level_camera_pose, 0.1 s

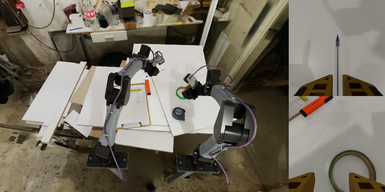R 239 728 528, -56 67 49, 64 -2 77, 35. L 84 752 700, 60 74 31, 49 -3 -87, 7. Camera 849, 0 83 56, 100 0 0
R560682382444567549564498577035 L521688425560574531549497413007

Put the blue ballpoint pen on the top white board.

R560682382444567549564498577036 L531688428555572542561499421000
